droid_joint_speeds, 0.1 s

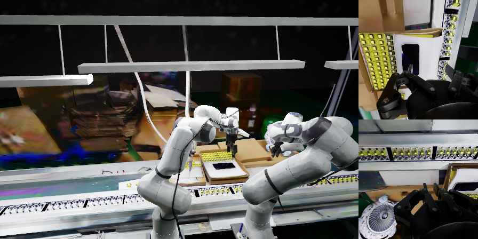R joints 29 -37 -71 -144 -37 136 -16, 380 -529 364, 26 0 -97, 0 100 0, 24. L joints -38 38 -8 -78 -2 110 -135, 492 -270 316, -15 -2 -99, -99 -1 15, 88. Camera -672 244 1124, 91 -11 -40, -12 -99 0

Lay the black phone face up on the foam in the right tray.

done
